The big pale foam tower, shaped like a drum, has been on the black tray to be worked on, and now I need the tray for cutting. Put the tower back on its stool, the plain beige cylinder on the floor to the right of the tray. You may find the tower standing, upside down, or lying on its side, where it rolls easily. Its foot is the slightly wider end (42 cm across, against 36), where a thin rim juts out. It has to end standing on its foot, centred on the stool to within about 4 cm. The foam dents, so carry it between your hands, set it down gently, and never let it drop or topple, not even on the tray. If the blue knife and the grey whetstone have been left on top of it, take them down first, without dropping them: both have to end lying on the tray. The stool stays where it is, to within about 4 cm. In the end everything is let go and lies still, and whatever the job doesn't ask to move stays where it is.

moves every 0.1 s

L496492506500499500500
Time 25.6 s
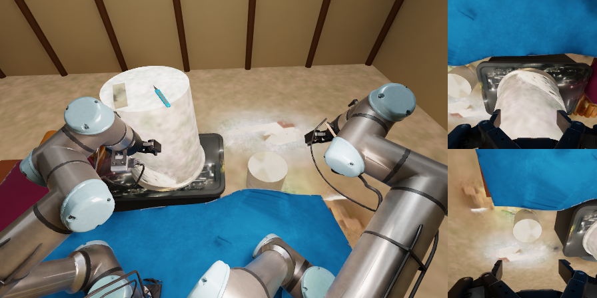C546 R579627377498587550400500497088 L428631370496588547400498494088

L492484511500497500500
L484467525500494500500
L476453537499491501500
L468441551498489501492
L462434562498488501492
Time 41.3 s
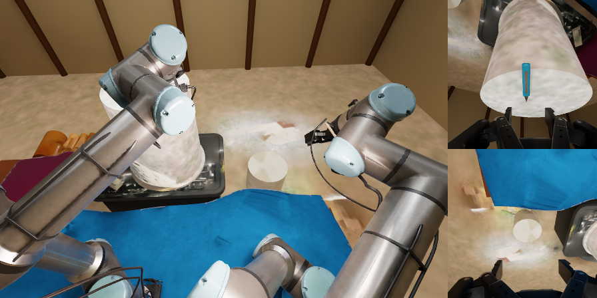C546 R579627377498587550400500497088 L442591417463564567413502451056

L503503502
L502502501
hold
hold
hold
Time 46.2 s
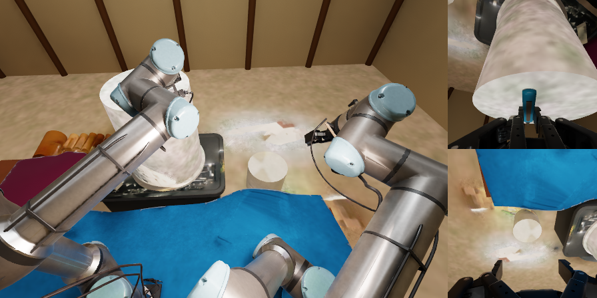C546 R579627377498587550400500497088 L438600424464564568412501452019

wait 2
L489497500500499499490
L478493500
L453489499499497497490
L432486497499497496490
L413487492499496494490
L400488488499497493490
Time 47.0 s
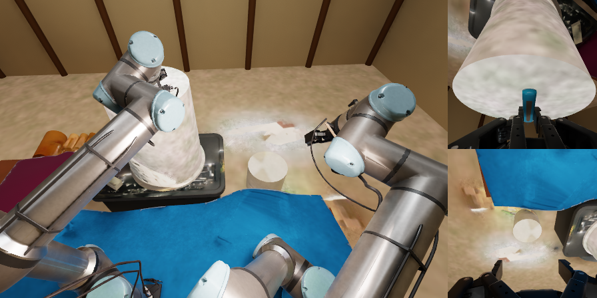C546 R579627377498587550400500497088 L423597424464566566414503449019

L393493482499498493490
L389497478499499493490
L389503473500501493490
L389508470501503493490
L392518468502507494490
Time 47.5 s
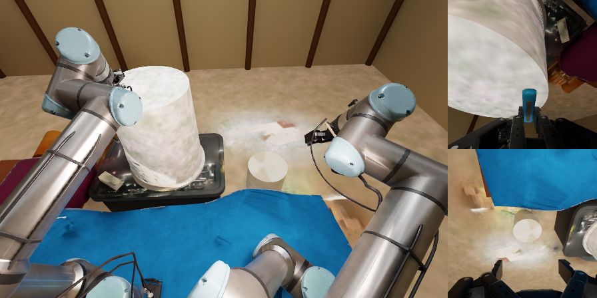C546 R579627377498587550400500497088 L391597419468569565415509449019

L394526468503511495490
L402541475504517497490
L408553482505522499490
L421566497506526501490
L432577510506528503490
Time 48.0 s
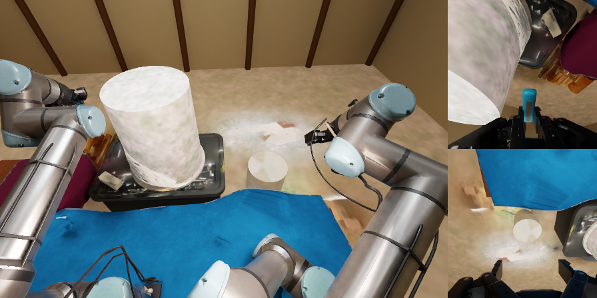C546 R579627377498587550400500497088 L362610414483568571407514465019

L445585524506529504490
L455591533505529505490
L464595541504527505490
L470597545504525505490
L475599548503523504490
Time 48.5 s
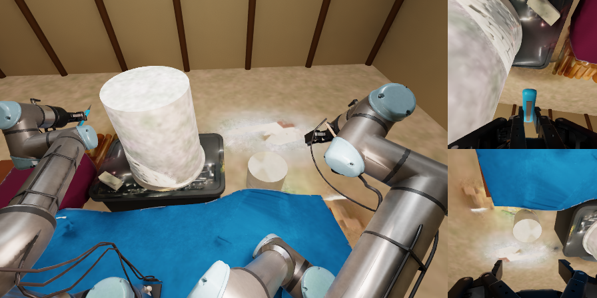C546 R579627377498587550400500497088 L349637425502564576401511493019

L479600550503522504490
L482602550502520504490
L485603549502518504490
L488604548501517503490
L490605546501515503490
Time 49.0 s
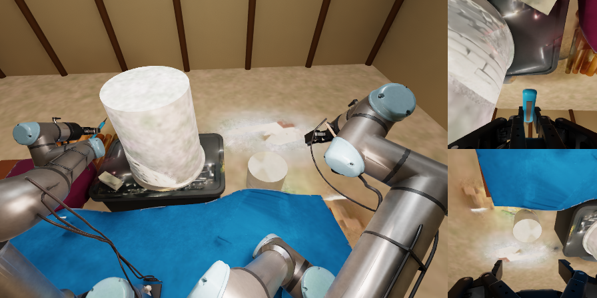C546 R579627377498587550400500497088 L344667440515563576401507514019

L492607543501514503490
L494608541501513503490
L496610537501512503490
L498611534500511503490
L499607529500510503490
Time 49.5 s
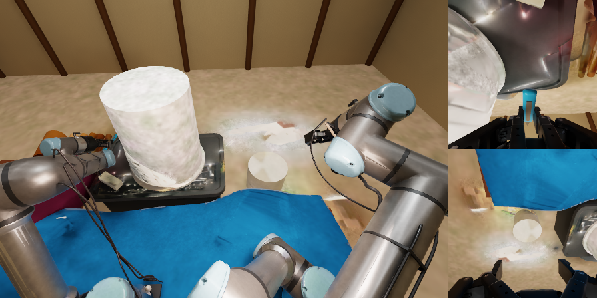C546 R579627377498587550400500497088 L343700452523564574404504527019

L501602524500508503490
L502587518500507503490
L502574513500505502490
L502558508500504502490
L502546504
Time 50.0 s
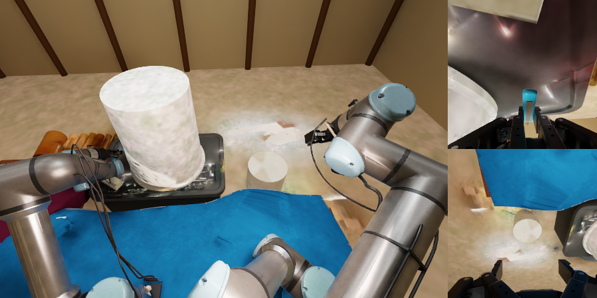C546 R579627377498587550400500497088 L343725458526564572406502533018

L501531502
L501519501
L501510500
L501505500
L500502500
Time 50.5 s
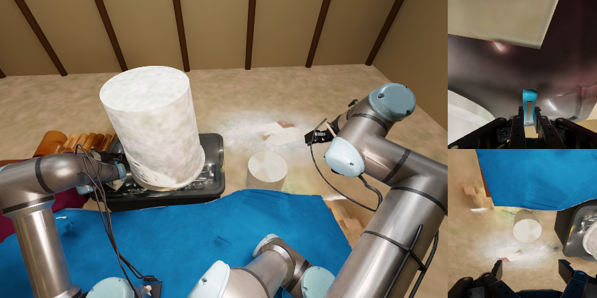C546 R579627377498587550400500497088 L343731458527565572406501534018

hold
hold
hold
L500499500500500500537
L500499500500500500537
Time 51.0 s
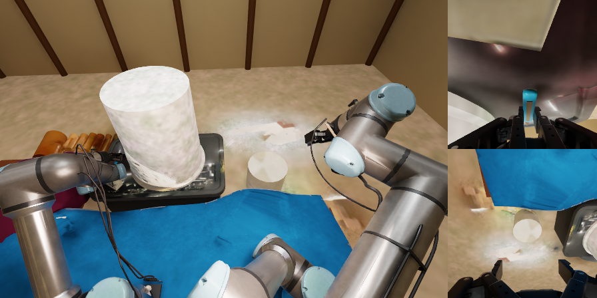C546 R579627377498587550400500497088 L343731458527565572406501534018

L500499500500500500537
L500500500500500500537
L500500500500500500530
L500500500500500500514
hold
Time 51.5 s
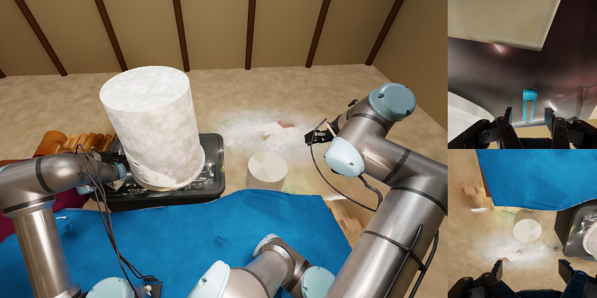C546 R579627377498587550400500497088 L343731458527564572406501534056

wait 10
R497501504499500502500 L502490495
R493503508498500504500 L504479490499500501500
R478507524494499513500 L509471473498502505500
R464510539490499520500 L514465458498505509500
R449514555486499526500 L515463449500508512500
R438516566482500530500 L515462445502510515500
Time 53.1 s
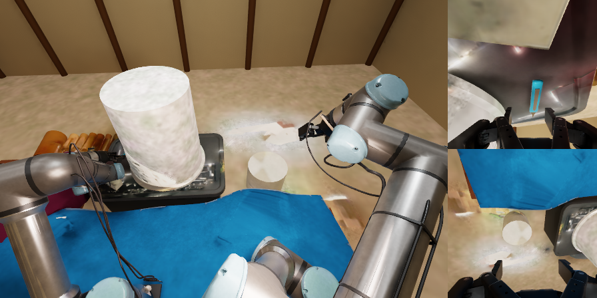C546 R572629386485589544401485497088 L346723450525567570407496537056

R430517572480501531460 L511459448505512516480
R424517575478502531460 L508457453507513517480
R420518576477503529460 L503453460510514517480
R418519576477503528490 L501450466511515517490
R416520575476504526464 L500447472513515516492
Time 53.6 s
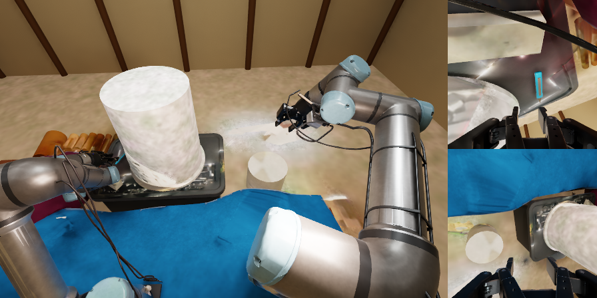C546 R550634408457587525411455506052 L348710436524565572416477549036

R415521574476505524480 L499444477514516516500
R413522573476505523489 L499442481515516516500
R413523572476506521489 L498440483516517517500
R412524571476506520500 L499439485517517517500
R411525570476507519500 L500438486518518517500
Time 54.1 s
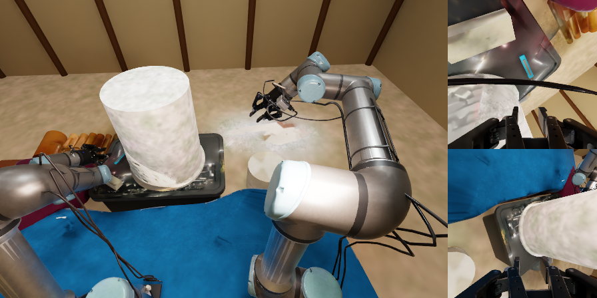C546 R525641431438578508425438523036 L347693431526557578430456556036

R411526570476507519500 L502438486518518517500
R410528569476508518500 L504438487519519517500
R411529569476508518500 L507439486519519517500
R411530568476509518500 L510439486520520517500
R411531568476509518500 L516442484520520516500
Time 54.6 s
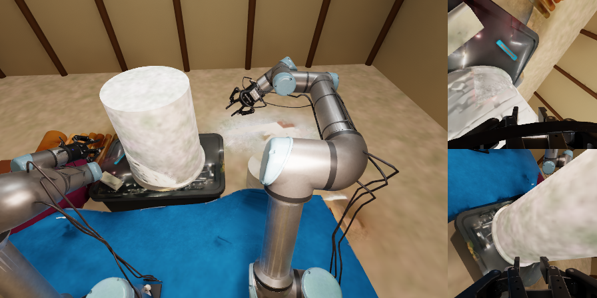C546 R499649452424565496441433545036 L349674427533547582451434557036

R412532567476509518500 L520444483520521516500
R417530563478509517500 L526453482518520514500
R423527559479509516500 L530460483517520513500
R435522546483507513500 L532472486513517510500
R446516534487506511500 L533482490510514507500
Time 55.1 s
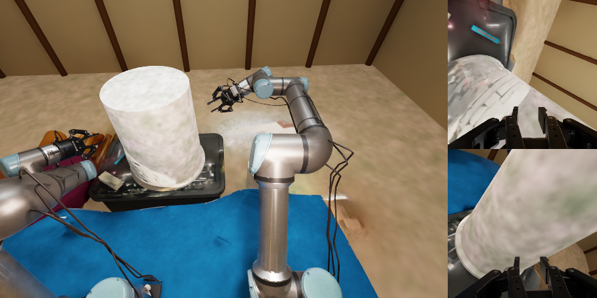C546 R476657471414550491457436564036 L356661422544537582473419551036

R463511521492504507500 L525489494507509504500
R477506512495502505500 L518494497504506502500
R487503506497501503500 L511497498502503501500
R493502503 L506498499
R496501502 L504499499
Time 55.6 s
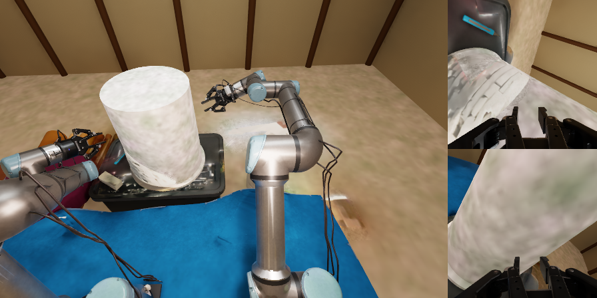C546 R469659475411544491462438568036 L361659421548534580478416549036

R498501501 L502500499
hold
hold
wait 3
R493500495 L507500504
R485500491 L515500508
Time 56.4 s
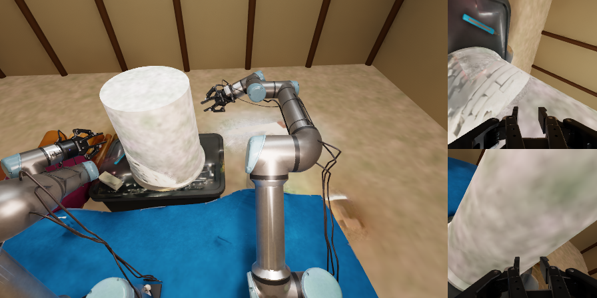C546 R468659475411544491462438569036 L362659421549534580478416549036

R478500487 L521500511
R473498484 L525500513
R473498484 L525500513
R473498484 L525500513
R477498486 L522500511
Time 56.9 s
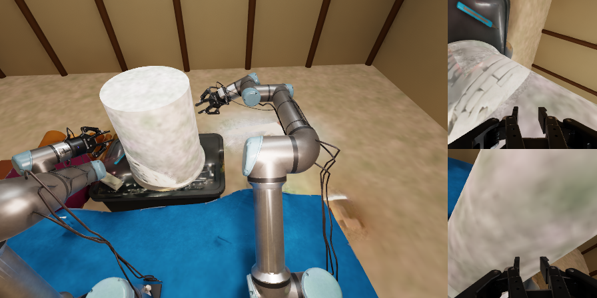C546 R460660471411544491462438569036 L369659424549534580478416549036

R479498487 L519500510
R484498490 L514501508
R488498492 L511501506
R493498495 L507501504
R495498496 L504501502
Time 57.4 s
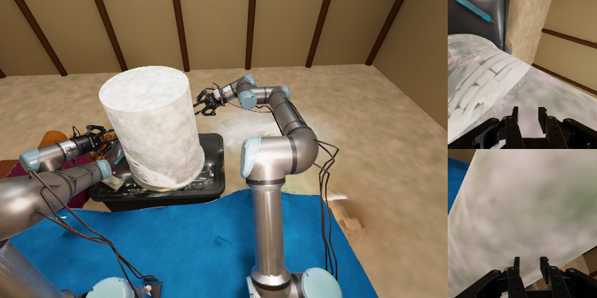C546 R456660469411544491463438569036 L373659426548534580478416549036

R496498497 L503500502
R496498497 L503500501
R496498497 L503500501
R496498497 L503500501
R496498497 L503500501
R496498497 L503500501
R496498497 L503500501
R497498497 L503500501
R497498497 L503500501
R497498497 L503500501
R497498497 L503500501
R495496496 L504498501
R494493495 L505495502
R495486495 L506488502
R496478495 L507481502
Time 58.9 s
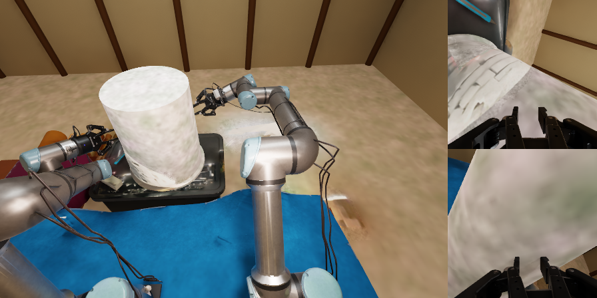C546 R456659469411544491463438569036 L373658426548535581478416549036

R499472496 L509475503
R502468496501500500500 L512472504
R501474496 L512477504
R501480497 L511483504
R499486497 L510489504
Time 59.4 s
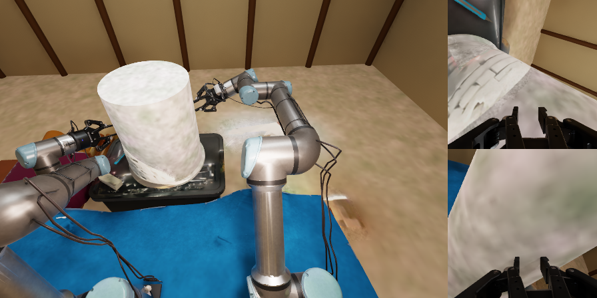C546 R458653469411545492463439569036 L374652427548535581478416549036

R497490497 L508493503
R496492496 L507495502
R495493496 L506496502
R495494496 L506497502
R494494496 L506497502
R494494496 L506497502
R494494496 L506497502
R494494496 L506497502
R494494496 L506498502
R494495496 L506498501
R494495496 L506498501
R494495496 L506498501
R494495496 L506498501
R499489496 L509492503501503500500
R503483496501501501500 L513486505501503500500
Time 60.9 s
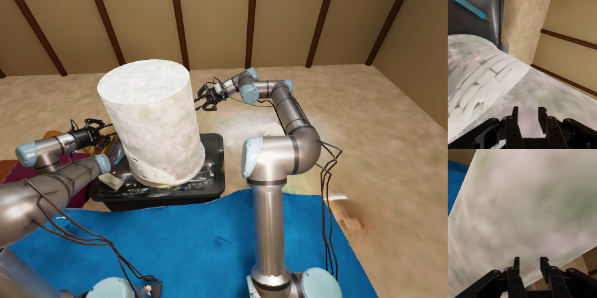C546 R458652469411545492463439569036 L375651427548535581478416549036

R516477497501502501500 L524480509501505500500
R528473497501504501500 L534475514501506500500
R547477497500506500500 L550479521500508500500
R562482498500508500500 L563483526500509500500
R575486498500509500500 L574488531500511500500
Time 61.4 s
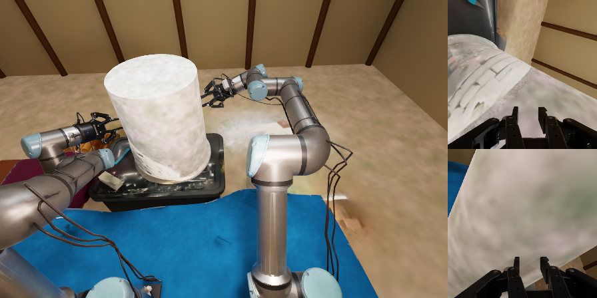C546 R469647469411545496466438571036 L384646431552535578481416550036

R584490498500510500500 L582491534500512499500
R589492497501511500500 L588493536500512499500
R592493497501511501500 L590496537500512499500
R593494496501511501500 L592496537500512500500
R593495496501511501500 L594497536500512500500
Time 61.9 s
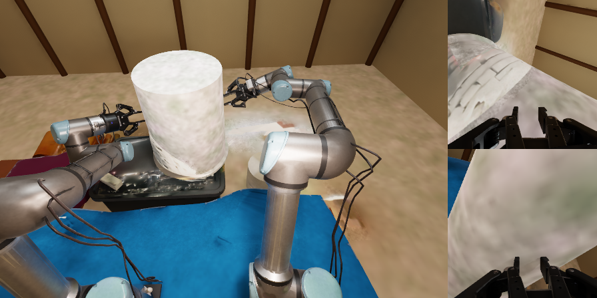C546 R497645469411545507475438574036 L408644441561535571487416552036

R593495496500511501500 L595497536500513500500
R593495496500511500500 L596498535500513500500
R593495495500511500500 L597498534500513500500
R593496495500511500500 L598498534500513499500
R594496494500511500500 L599499533500512499500
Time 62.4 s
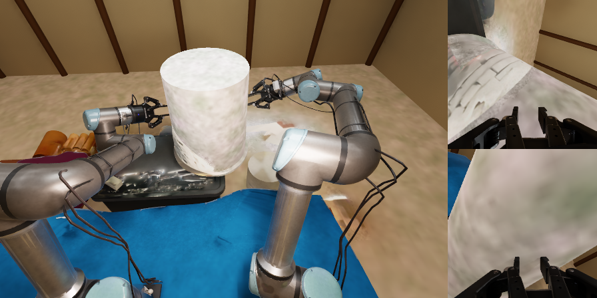C546 R526645468412545517484438577036 L434644451569535563493416553036

R594497494501511500500 L600499533500512499500
R593497494501511500500 L601499532500512500500
R593498494501511500500 L601500531500512500500
R592498493500511500500 L601500530500512500500
R592498493500511500500 L602501529500512500500
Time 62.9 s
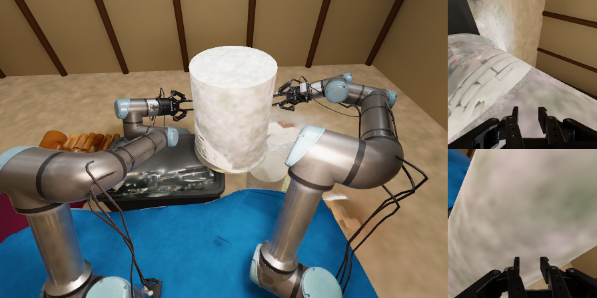C546 R555645466415545528493438578036 L462644460576535555499416554036

R591499493500510500500 L602501528500512500500
R591499493500510500500 L602501527500512500500
R590498493501510500500 L603502526500512500500
R590500493500510500500 L603502525500512499500
R590501493500510500500 L603502525500512499500
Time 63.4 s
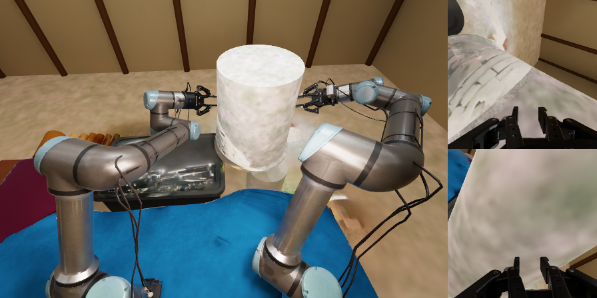C546 R583645464419545537502438578036 L490644469582535546506416553036

R589502492500510500500 L604502524500512499500
R582515493500509500500 L597515521500511500500
R575527493500509500500 L590528518499510500500
R555549495500506500500 L570550512499508500500
R538567496500504500500 L552569507499506500500
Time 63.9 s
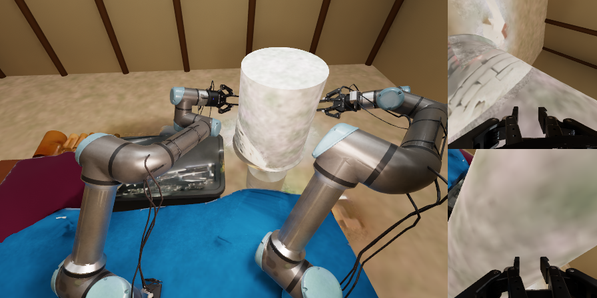C546 R608651461423545545509438578036 L515651476586535538511416553036

R521580497 L534581502500504500500
R509588498 L522587499
R502584499 L514584497
R499578499 L510579496
R497565499 L508566496
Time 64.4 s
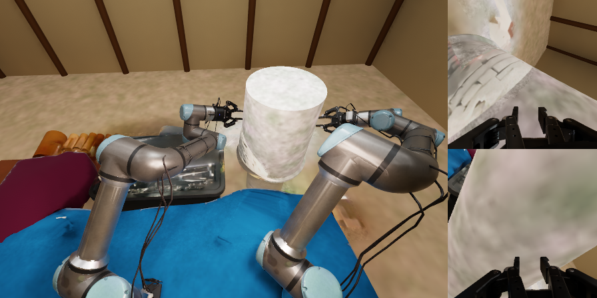C546 R612675461423545546510438578036 L520675477586535537512416552036

R496553499 L508554496
R496536500 L507537496
R496523500 L507523496
R496512500 L507513496
R496506500 L507507496
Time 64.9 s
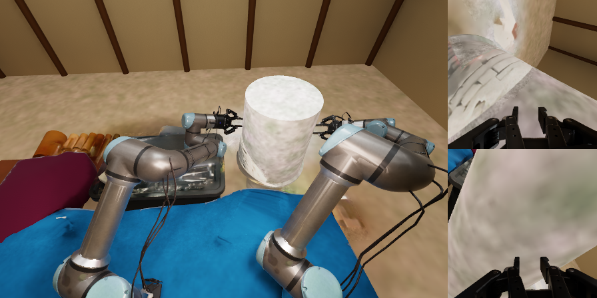C546 R612686461423545546510438578036 L520685477586535537512416552036

R496503500 L507503496
R496502500 L507502496
R495501500 L507501496
R495501500 L507501496
R495501500 L507501496
R495500500 L507501496
R496500500 L507501496
R496500500 L507501496
R496500500 L507501496
R496500500 L507501496
R496508499 L507508495499501500500
R496515499499500501500 L507515495
R496525498497500502500 L507524494497501501500
R496534497496500502500 L507532494496501501500
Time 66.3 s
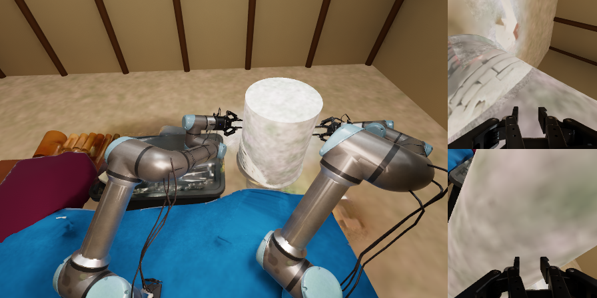C546 R612689461423545546511439578036 L520689477586535536512416553036

R496536497496500502500 L506535494495501501500
R496537498496500502500 L506536494496501501500
R496531498497499501500 L506530495497501500500
R496526499 L506525495
R496517499 L506517496
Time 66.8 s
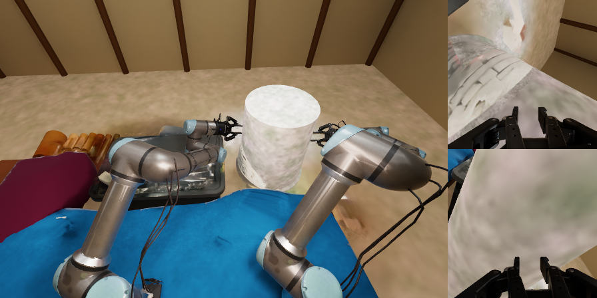C546 R612698460423545544512441580036 L520698476586537535513418556036

R496511500 L505510496
R496507499 L505507496
R496506499 L505506497
R495504499 L505506497
R495504499 L505506497
R495503499 L505506497
R495503499 L505506497
R495503499 L505506497
R495503499 L505506497
R495503499 L505506497
R495503499 L505506497
R495503499 L505506497
R495503499 L505506497
R502503498 L498506498
R508503497 L492505498
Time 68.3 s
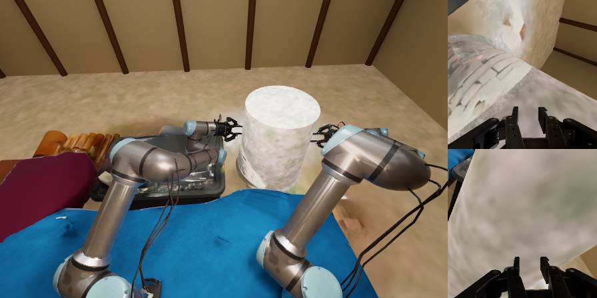C546 R613700460423545544512441580037 L521699476586537535512418556036

R519499496 L481501500
R531494494 L469497502
R543482494 L457483506
R550472492 L450470508
R549462492 L451461507
